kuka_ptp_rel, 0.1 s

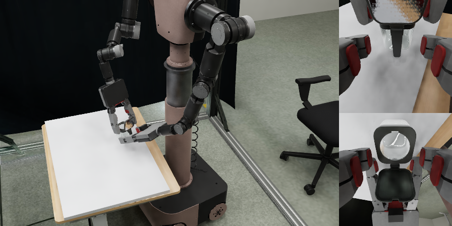R joints -74 101 -149 63 25 -69 -55, 296 -77 79, -12 32 -94, -96 -29 2, 106. L joints -91 -106 142 -6 16 -38 6, 289 -42 44, 28 -80 -52, -95 -30 -5, 106. Torso joints 192. Base. Camera 911 1478 1306, -41 -72 -56, -87 50 0

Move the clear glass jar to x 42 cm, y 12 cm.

R: PTP_REL {A1 -0.51, A2 0.33, A3 0.72, A4 3.46, A5 -0.85, A6 -3.27, A7 0.54}
R: GRIP(105.6)
L: PTP_REL {A1 0.00, A2 -0.01, A3 0.77, A4 0.01, A5 -0.58, A6 -1.29, A7 -0.20}
SET_torso({t1 -6.9})
